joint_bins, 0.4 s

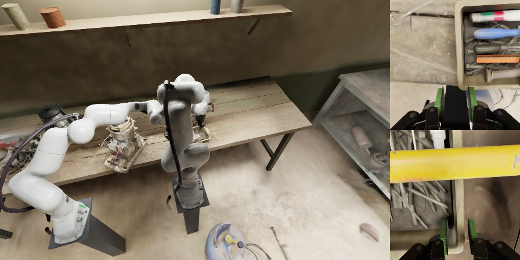R joints 5 18 -29 -137 23 150 -139, 440 -558 39, -1 7 -100, 99 11 0, 30. L joints -39 55 -43 -72 36 113 -87, 298 -334 110, -2 0 -100, 10 -100 0, 35. Camera -520 -261 1154, 63 -17 -76, -26 -97 0

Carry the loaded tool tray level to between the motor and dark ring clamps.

128 128 128 128 128 128 128 87 128 128 127 128 130 127 128 103
